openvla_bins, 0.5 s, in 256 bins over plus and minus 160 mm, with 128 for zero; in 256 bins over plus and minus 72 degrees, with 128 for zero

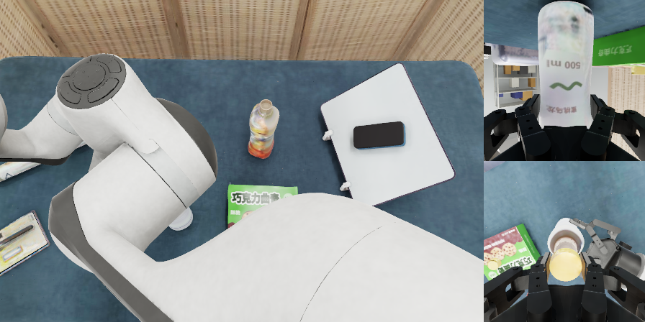R -145 43 649, 0 37 93, -92 -37 14, 36. L -152 94 776, 63 77 -12, 77 -59 25, 60. Camera 863, 1 -38 -92

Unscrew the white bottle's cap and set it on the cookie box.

130 129 128 128 128 129 1 128 128 128 128 128 128 62
